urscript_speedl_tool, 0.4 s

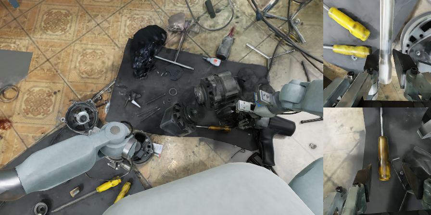R 280 1094 287, -51 86 -7, 9 13 99, 45. L -151 1054 118, -7 99 -12, 47 13 87, 19. Camera 1183, 0 95 30, 100 0 0

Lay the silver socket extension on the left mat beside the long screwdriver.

speedl(in_tool([0.000, 0.000, 0.000, 0.00, 0.00, 0.00]), a=5) # right
rq_move(143) # right
speedl(in_tool([0.146, -0.055, 0.034, 0.01, -0.15, -1.10]), a=5) # left
rq_move(255) # left
